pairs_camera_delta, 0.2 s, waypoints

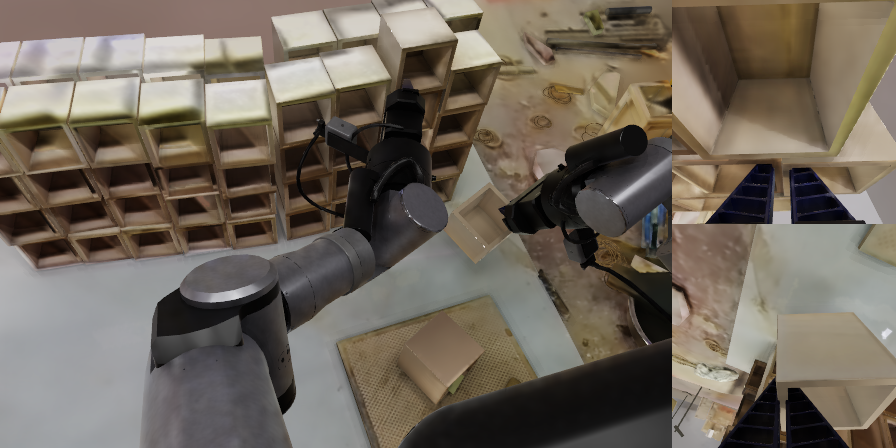R 290 -25 846, -15 12 98, -79 59 -19, 7. L 107 -213 771, 8 -81 59, 4 -58 -81, 14. Camera 806, 4 -59 -81

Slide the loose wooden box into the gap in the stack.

R: position x=-16 y=-3 z=-6 rotation rx=+5.9 ry=-2.7 rz=-6.4 grip=-7 | L: position x=+0 y=+0 z=+0 rotation rx=+0.0 ry=+0.0 rz=-0.1 grip=-14
